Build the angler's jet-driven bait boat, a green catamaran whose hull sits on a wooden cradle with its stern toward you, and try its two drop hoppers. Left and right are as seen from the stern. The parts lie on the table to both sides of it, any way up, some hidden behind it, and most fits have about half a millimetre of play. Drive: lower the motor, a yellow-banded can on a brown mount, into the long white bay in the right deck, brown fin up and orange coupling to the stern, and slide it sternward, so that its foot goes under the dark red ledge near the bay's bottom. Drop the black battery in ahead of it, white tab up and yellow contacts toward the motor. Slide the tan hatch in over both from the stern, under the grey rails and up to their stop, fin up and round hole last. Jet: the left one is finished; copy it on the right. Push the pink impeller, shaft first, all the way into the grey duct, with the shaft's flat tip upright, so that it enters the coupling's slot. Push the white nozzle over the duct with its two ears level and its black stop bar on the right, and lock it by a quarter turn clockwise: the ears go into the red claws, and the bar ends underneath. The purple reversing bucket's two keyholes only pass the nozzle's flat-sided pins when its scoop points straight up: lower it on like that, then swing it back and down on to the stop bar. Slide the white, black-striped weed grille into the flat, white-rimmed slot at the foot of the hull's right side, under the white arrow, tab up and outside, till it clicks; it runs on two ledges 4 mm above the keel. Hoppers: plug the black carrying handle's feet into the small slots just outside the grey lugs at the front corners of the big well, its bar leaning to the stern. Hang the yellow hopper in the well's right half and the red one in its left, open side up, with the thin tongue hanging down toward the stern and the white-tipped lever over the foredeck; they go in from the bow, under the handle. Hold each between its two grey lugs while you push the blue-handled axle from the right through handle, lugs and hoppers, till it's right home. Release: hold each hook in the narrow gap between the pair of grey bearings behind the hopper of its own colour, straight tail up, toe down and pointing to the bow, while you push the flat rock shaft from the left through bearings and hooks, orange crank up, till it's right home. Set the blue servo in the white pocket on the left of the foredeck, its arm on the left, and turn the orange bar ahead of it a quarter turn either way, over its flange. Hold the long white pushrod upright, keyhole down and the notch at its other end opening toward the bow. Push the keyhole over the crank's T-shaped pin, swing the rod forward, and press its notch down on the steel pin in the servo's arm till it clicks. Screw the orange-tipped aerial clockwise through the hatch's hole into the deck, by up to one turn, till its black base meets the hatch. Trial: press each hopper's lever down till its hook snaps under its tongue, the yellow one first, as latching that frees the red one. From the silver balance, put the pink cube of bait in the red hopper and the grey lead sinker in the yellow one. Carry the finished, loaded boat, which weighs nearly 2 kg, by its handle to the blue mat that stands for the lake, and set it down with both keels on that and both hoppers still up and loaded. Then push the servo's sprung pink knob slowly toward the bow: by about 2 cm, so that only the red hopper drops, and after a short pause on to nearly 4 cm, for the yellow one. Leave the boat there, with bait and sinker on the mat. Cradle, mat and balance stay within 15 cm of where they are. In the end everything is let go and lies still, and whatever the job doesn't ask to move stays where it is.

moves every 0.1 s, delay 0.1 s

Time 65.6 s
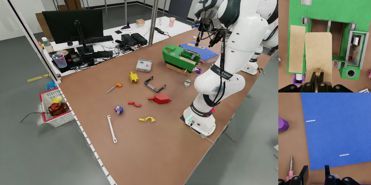C547 R710649569490597522590500543032e814520538 L639619508504600500549498587007e613527393

L533506513499500503493
L539507513499500503493
L530506512499499503493
L532508512499500503493
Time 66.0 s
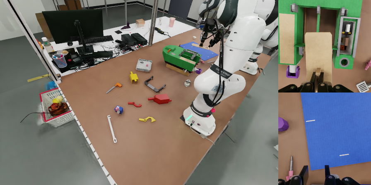C547 R710649569490597522590500543032e814520538 L650620509503600500552498585007e614528396

L534510512499500503493
L539512512499501503493
L530511512
L531514511
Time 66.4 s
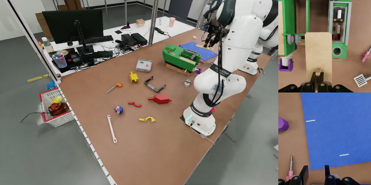C547 R710649569490597522590500543032e814520538 L660622509503600499555499583007e617530400

L532518511500500503493
L536521510500501503493
L538529509500501502493
L537535508501501502493
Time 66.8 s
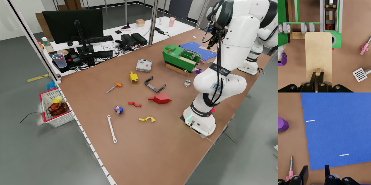C547 R710649569490597522590500543032e814520538 L670626508503600498558500581007e619533404

L534538509502501501493
L523530511
L514529509502499502493
L506528508502498502493
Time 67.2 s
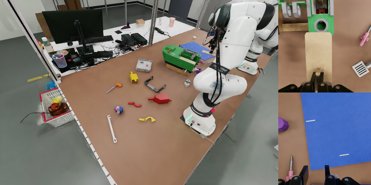C547 R710649569490597522590500543032e814520538 L680635507503600497562501579007e622536408

L504527507503497502493
L503527505503497502493
L502522505503497502493
L498516508503497502493
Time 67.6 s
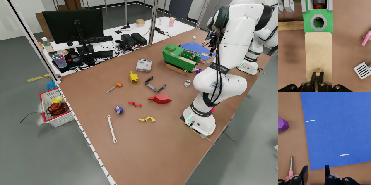C547 R710649569490597522590500543032e814520538 L681642507503600496562501579007e623537410

L495511511503497502493
L493509513503497502493
L491509515503497502493
L490510515503498502493
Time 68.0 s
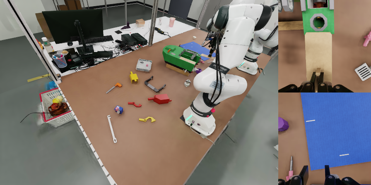C547 R710649569490597522590500543032e814520538 L680644507503600496562501579007e623538410

L490511515503498502493
L492510514503498502493
L494509513502499502493
L496508511502499502493
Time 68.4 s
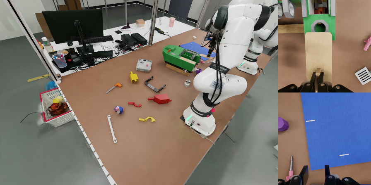C547 R710649569490597522590500543032e814520538 L678645508503600497561501580007e622538411

L497507511502499502493
L498506511503499502493
L498506511503499502493
L499505510
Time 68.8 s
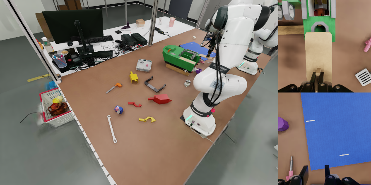C547 R710649569490597522590500543032e814520538 L677645509502600497561501579007e622538411

L500504507
L501502505
L502500503
L502499501
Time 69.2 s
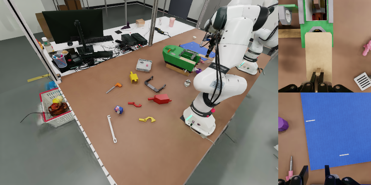C547 R710649569490597522590500543032e814520538 L677647511501600499560500580007e622539412

L502498500
hold
hold
L498500499
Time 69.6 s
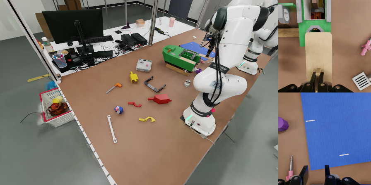C547 R710649569490597522590500543032e814520538 L677646512501600500560500580007e623539412

L498500499
L499500498
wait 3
L497501498
L494502498499501501493
L492503498
L490503499
L490504500
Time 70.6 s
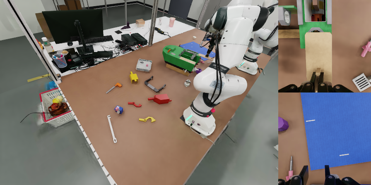C547 R710649569490597522590500543032e814520538 L676647512501600500559500580007e623540412

L491503500
L493503499
L495502499
L496502498
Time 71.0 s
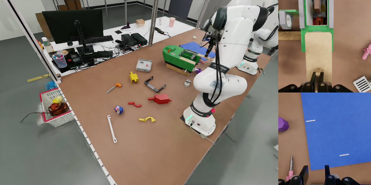C547 R710649569490597522590500543032e814520539 L675647512500600500559500581007e622540413

L496502498
L496502498
L496502498
L496502498
L497501498
L498501498
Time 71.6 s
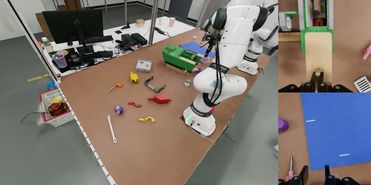C547 R710649569490597522590500543032e814520539 L674647513500600499560500580007e622540413

L500501498
L501501498
L501501498
L501501498
L501501498
L501501498
L501501498
L501501498
L501501498
L499501500
L496501502
L494501504
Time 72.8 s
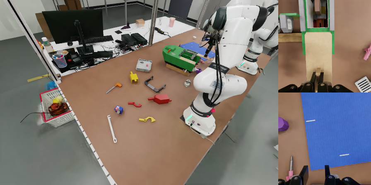C547 R710649569490597522590500543032e814520539 L674647512500600499560501580007e622540413

L492501506500499500493
L490501508
L489501509
L490501509
L492501508
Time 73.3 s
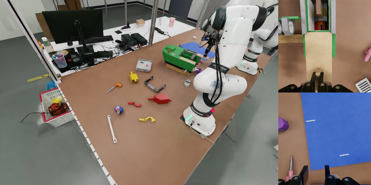C547 R710649569490597522590500543032e814520539 L673647513500600499560501580007e621540413

L492501508
L492501508
L492501508
L493501508
L493501508
L493501508
L493501507
L493501507
L493501506
L493501506
L493501506
L493501506
L493501506
L493501506
L493501506
L493501506
L497501504
L501501502
L501501502
L502501501
L504501500
L502501502
L499501504
L499501504
L497501506
L494501508
L494501508
L494501508
L494501508
L495501507
L498500505
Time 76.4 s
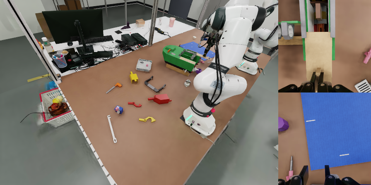C547 R710649569490597522590500543032e814520539 L671647514500600499560501580007e621540413

L500500503
L502500501
L503501500
L503501500
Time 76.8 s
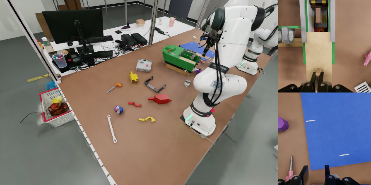C547 R710649569490597522590500543032e814520539 L670647515500600499559501580007e621540414

L503500500
L503500500
L503500500
L503500500
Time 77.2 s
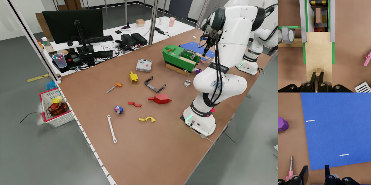C547 R710649569490597522590500543032e814520539 L670647515500600499560501580007e621541414

L503500500
L503500500
L496500505
L488500511
L481500516
L474500521
L471500523
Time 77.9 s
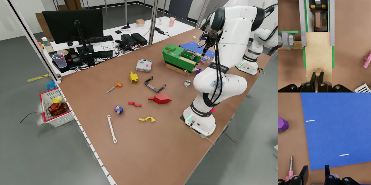C547 R710649569490597522590500543032e814520539 L668647517499600499560501580007e621541415

L471501523
L473501521
L476500519
L480500515
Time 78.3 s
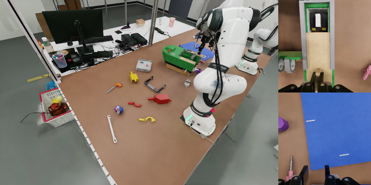C547 R710649569490597522590500543032e814520539 L659647523499600499560501580007e619543417

L483500513
L486500511
L488500510
L488500509
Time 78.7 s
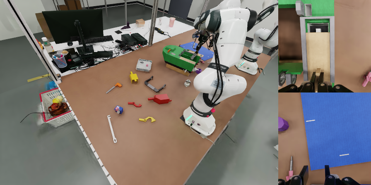C547 R710649569490597522590500543032e814520539 L655647526499600499560501580007e618544419

L490500507
L490500507
L490500508501499500493
L490500508
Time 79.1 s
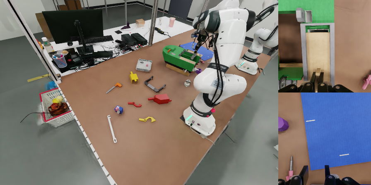C547 R710649569490597522590500543032e814520539 L653648528499600499560501580007e617545420

L491500507
L493500505
L494500504
L495500503
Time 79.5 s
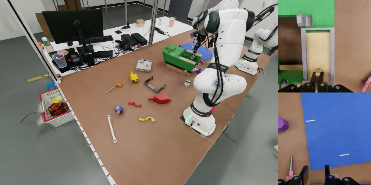C547 R710649569490597522590500543032e814520539 L652648529499600499559501581007e617545420

L495500503
L495500503
L495500503
L497500502
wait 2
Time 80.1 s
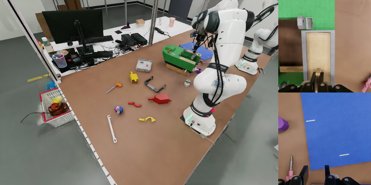C547 R710649569490597522590500543032e814520539 L651648529499600499559501581007e617546420

hold
hold
hold
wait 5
L499500501500500500515
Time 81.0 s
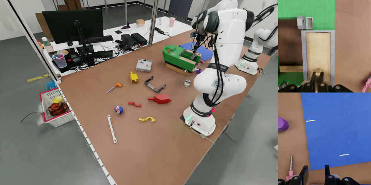C547 R710649569490597522590500543032e814520539 L651648529500600499559501581007e617546420

L499500501500500500515
L498487502500500500525
L503470502501500499517
L493463504501497498508
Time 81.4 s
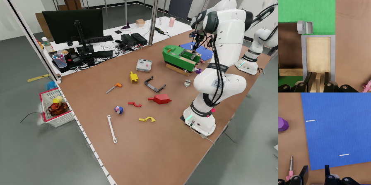C547 R710649569490597522590500543032e814520539 L649648531499600500559500581028e616546421

L483459507501494497500
L482463506501493497500
L476469497502490495500
L473475488502488493500
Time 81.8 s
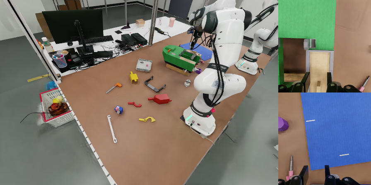C547 R710649569490597522590500543032e814520539 L642641536500600503555497584032e613545420

L469479481503485492500
L465482475504484492500
L464484470504484492500
L465486467504485493500
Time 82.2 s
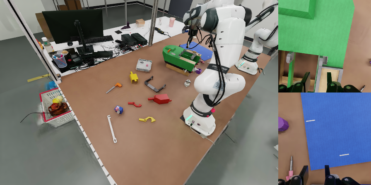C547 R710649569490597522590500543032e814520539 L629638535506600506543492590032e609542416

L478487470504489494500
R496504488 L479488469504489494500
R491508475 L479489468504489494500
R487511464 L473490466504488493500
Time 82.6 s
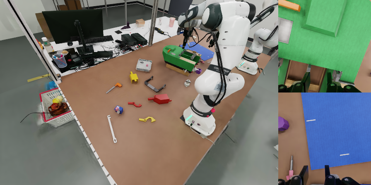C547 R709649568490597522590500543032e813520538 L618638530510599509531488594032e605536409

R488511469 L480489470503490494500
R486511468 L477490469503490494500
R485510467 L477490469504489493500
R482510462 L473492467504488493500
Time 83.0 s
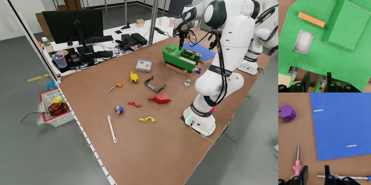C547 R707651558490597522589499545032e810520537 L608638524513598512521485597032e603532403

R485508470 L480491471504491494500
R485511469 L479491470504491494500
R484514469 L479492470504490493500
R482517464 L474493468504488493500
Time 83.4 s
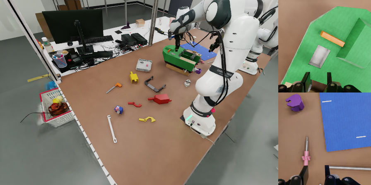C547 R703653548490597522589499545032e806520536 L598639518517597516511482598032e602530398

R484515471 L481492472503491494500
R484524477 L480492471503491494500
R485533484 L480493471504490493500
R484541487 L475494469504488493500
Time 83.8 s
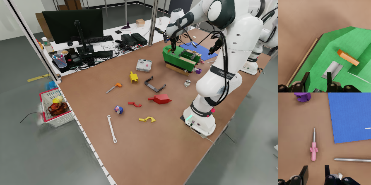C547 R700657540491597522590498544032e799521534 L588640511521596518501481598032e600528394

R487534491 L482493474504491494500
R489524495 L481494473504491494500
R491513498 L481494472504490493500
R492505499 L476495470504489493500
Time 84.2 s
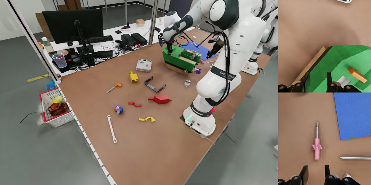C547 R699666537492597522590498544032e790522533 L578642505524595522491480598032e599526390

R494502499500501503500 L483494475503491494500
R495502499500500503500 L482494474503491494500
R497502500 L482495474503490493500
R499503501 L478496470503489492500
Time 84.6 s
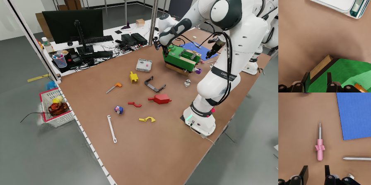C547 R697666537491597522590499543032e789523533 L569644498527593525482480596032e597526388

R501503501 L485494475503491493500
R502502501 L485495474503491492500
R502501500 L485495473503491491500
R502500500 L482496470503490490500
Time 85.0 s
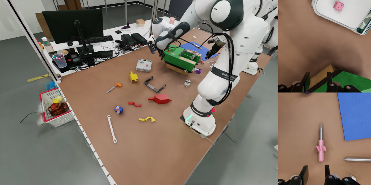C547 R696667537490597522590500543032e788523533 L559647491529592528472480594032e595526386

R502499500 L489494475502492492500
L488495475502492492500
L487496476502491491500
L483498474503490489500
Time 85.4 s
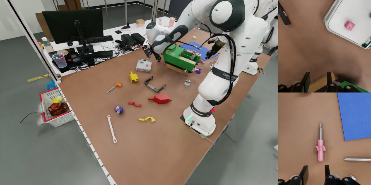C547 R697667537490597522590500543032e788523533 L550649483531590531463482591032e593526385

L488497479503492491500
L487500479503492491500
L486502479502492490500
L483504476502491489500
